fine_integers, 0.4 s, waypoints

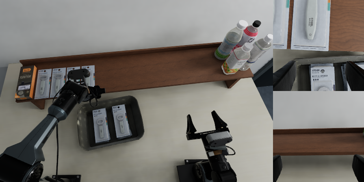R 190 -290 242, 100 6 0, 6 -100 -3, 100. L 362 166 193, 42 -2 -91, 5 -100 5, 66. Camera -3 9 902, 45 -7 -89, -11 -99 2
19030,-28965,24166,-21718,-333,-21806,9980,36196,16597,19299,30316,860,6629,6627

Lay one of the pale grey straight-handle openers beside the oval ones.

19033,-28970,24180,-21721,-342,-21817,9980,22350,13661,15023,29673,1622,7080,6688
